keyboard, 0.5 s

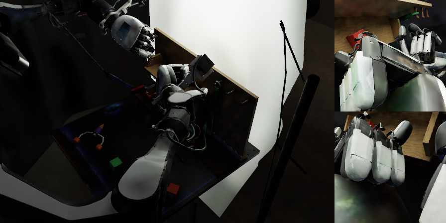R 85 557 728, 57 72 40, 57 0 -82, 34, tips 37 100 65, 38 40 72, 24 73 2, 39 70 -12, 51 69 -27. L -73 549 915, 37 88 30, 63 0 -78, 35, tips 10 -105 88, 10 -44 88, 14 -77 23, 30 -77 13, 48 -76 3. Camera 775, 0 67 75, 100 0 0

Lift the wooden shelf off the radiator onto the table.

R> x3 L> d14 f9 s4 i2 e4 l1 x3
